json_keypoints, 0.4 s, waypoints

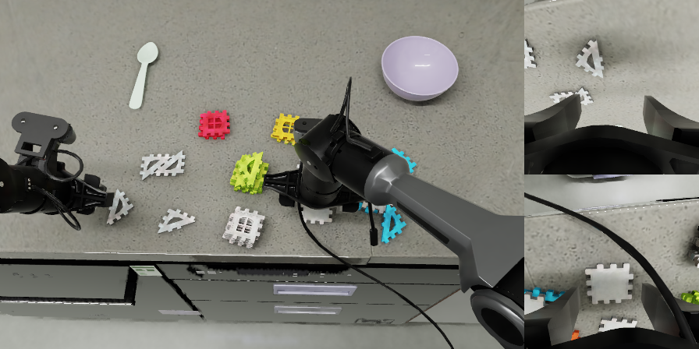R 294 -68 31, 11 6 -99, 10 99 7, 65. L 288 299 90, 43 -13 -89, 20 98 -5, 62. Camera 4 -5 715, 45 4 -89, 2 -100 -3
{"right": {"points": [281.1, -74.9, 150.3, 289.7, -110.4, 28.3, 297.9, -25.7, 34.0]}, "left": {"points": [236.4, 315.1, 197.2, 296.3, 339.4, 88.2, 280.4, 259.4, 92.1]}}

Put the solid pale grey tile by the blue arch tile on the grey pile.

{"right": {"points": [281.0, -74.5, 131.7, 289.5, -110.5, 9.7, 297.8, -25.1, 15.4]}, "left": {"points": [236.3, 315.0, 197.2, 296.3, 339.7, 88.2, 280.3, 259.1, 92.2]}}
